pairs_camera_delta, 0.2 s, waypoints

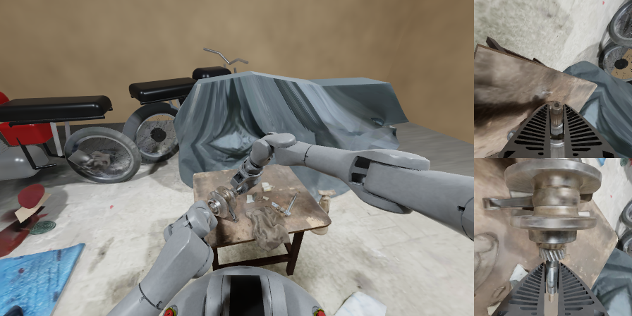R 7 146 884, -27 55 79, -67 -70 26, 23. L -117 216 762, -1 15 99, -59 -80 12, 23. Base. Camera 628, 0 -86 -50

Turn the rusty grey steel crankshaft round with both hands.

R: position x=-9 y=-9 z=+9 rotation rx=+5.3 ry=-2.0 rz=-5.3 grip=-10 | L: position x=+13 y=+3 z=-8 rotation rx=+2.2 ry=-5.1 rz=-4.3 grip=-10 | base forward=+0 left=+0 turn_left=+0.0
